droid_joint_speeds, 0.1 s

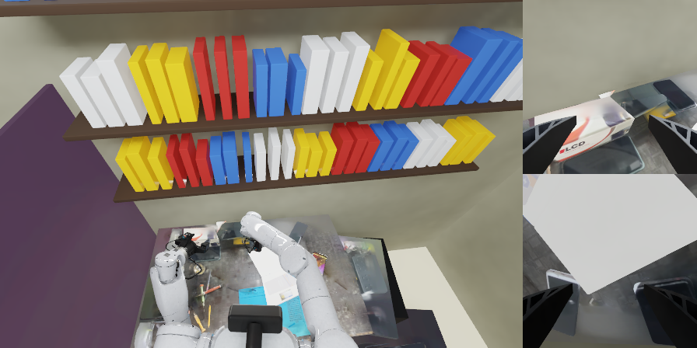R joints -9 -100 -36 -36 -1 -24 73, 519 -33 72, 9 -33 -94, 28 91 -30, 78. L joints 91 -84 -117 -117 27 53 -63, 469 301 196, 79 -24 -57, -26 -96 3, 90. Camera -51 -19 1253, 67 3 -74, 5 -100 0

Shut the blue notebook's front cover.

[-0.11, 0.00, -0.06, 0.03, -0.05, 0.03, -0.11, 0.13, 0.00, 0.00, 0.00, 0.00, 0.00, 0.00, 0.00, 0.00]
